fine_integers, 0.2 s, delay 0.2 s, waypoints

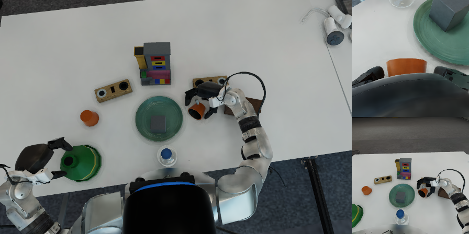R 287 -113 34, -53 48 -70, 68 74 0, 70, tips -28 41 122, -28 125 123, -53 48 55. L 139 314 107, -10 -50 -86, 98 -21 1, 59, tips 29 47 122, 32 121 119, 58 47 55. Camera 61 -17 725, 29 -3 -96, -10 -100 0
28689,-11307,3381,-8607,-22112,-3627,7034,-2834,4075,12209,-2818,12512,12346,-5346,4783,5477,13919,31408,10743,21309,17181,-5839,5890,2934,4655,12230,3234,12137,11936,5797,4695,5532

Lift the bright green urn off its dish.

28704,-11311,3375,-8619,-22077,-3649,7760,-2818,4147,12218,-2805,12450,12350,-5346,4783,5476,13642,30631,9143,21354,17380,-5851,6531,2909,4747,12233,3213,12047,11937,5797,4695,5531
